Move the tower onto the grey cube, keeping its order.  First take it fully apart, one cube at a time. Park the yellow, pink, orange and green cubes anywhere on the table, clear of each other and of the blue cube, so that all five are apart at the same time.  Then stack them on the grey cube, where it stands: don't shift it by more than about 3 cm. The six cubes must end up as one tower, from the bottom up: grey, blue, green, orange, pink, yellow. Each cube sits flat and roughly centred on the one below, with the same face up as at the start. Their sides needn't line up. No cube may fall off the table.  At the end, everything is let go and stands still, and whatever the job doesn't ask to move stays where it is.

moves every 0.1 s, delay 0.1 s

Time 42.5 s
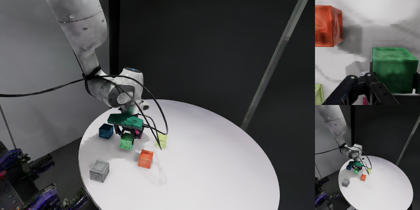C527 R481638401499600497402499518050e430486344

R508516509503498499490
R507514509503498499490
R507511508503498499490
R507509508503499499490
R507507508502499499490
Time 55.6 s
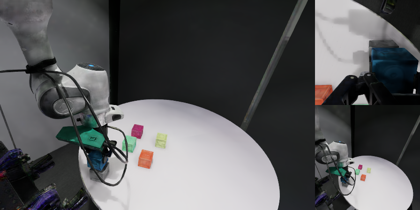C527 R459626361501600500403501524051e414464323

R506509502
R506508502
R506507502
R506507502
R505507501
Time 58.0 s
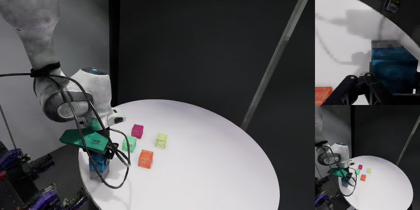C527 R461628361501600500403501524051e417466325

hold
hold
R500500500500500501538
R500500500500500501538
R500500500500500501538
R501500500500500500531
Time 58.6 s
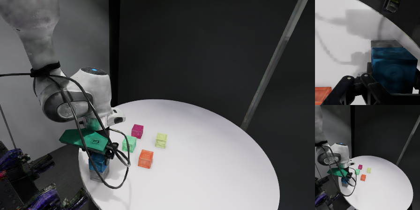C527 R461628361500600500403500524062e417466325

R500489500500500500521
R500477500500500500512
R505466510
R508458518
R518468540499498501500
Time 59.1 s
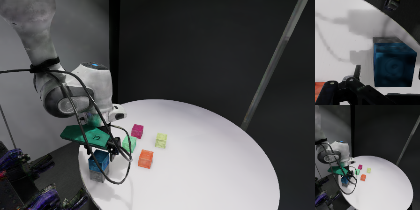C527 R462624363501600501403501524088e414465323

R528480559
R535502574499497502500
R539520582498496502500
R539538581498496503500
R540549577497497503500
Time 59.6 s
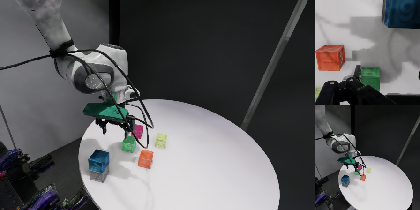C527 R472614383502600503402502519088e414466326

R534550561497498502500
R528547546496498502500
R519535528496499501500
R512523515496499500500
R508514507497500500500
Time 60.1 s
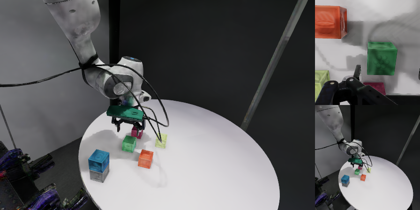C527 R482626402500600503401500516088e426479339

R505508502497500500500
R504506500497500500500
R503507499497500500500
R503507499
R503507500
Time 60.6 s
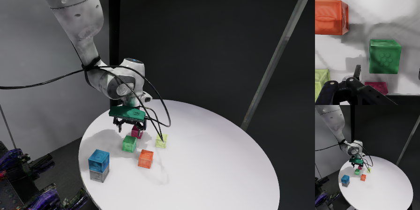C527 R483628403500600501401500516088e427481340

R502505500
R501502500
hold
hold
R500498499
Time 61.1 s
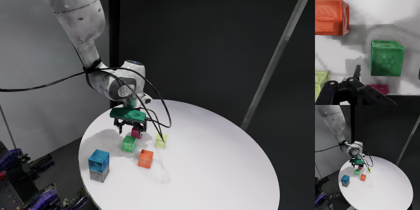C527 R484630403500600500401500516088e428482342

R500498499
R499498499
R499498499
R499498499
R499498499
R499498499
R499498499
R499498499
R499498499
R499499499
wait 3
R499508499
R499516500
R500525500
